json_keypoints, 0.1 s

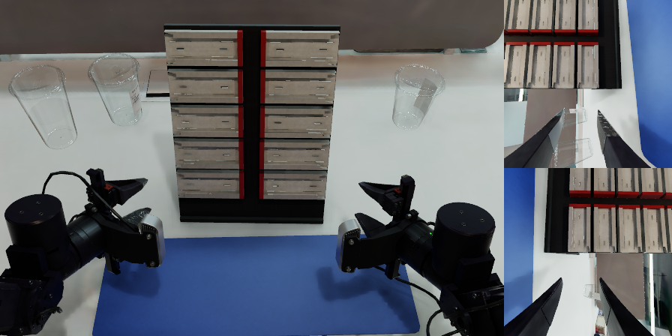R 446 -160 104, 83 47 -29, 33 0 94, 51. L 458 176 106, 80 -53 -29, -33 1 -94, 51. Camera 8 10 708, 64 0 -77, -1 -100 -1
{"right": {"points": [346.2, -216.1, 138.9, 434.4, -159.6, 70.6, 457.9, -159.7, 137.5]}, "left": {"points": [361.9, 239.5, 140.8, 445.9, 176.5, 72.5, 469.7, 175.8, 139.9]}}

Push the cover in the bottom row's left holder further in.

{"right": {"points": [346.3, -216.1, 139.3, 434.2, -159.6, 70.1, 458.1, -159.6, 138.1]}, "left": {"points": [360.9, 242.4, 140.7, 444.4, 180.5, 70.9, 469.0, 179.4, 138.1]}}
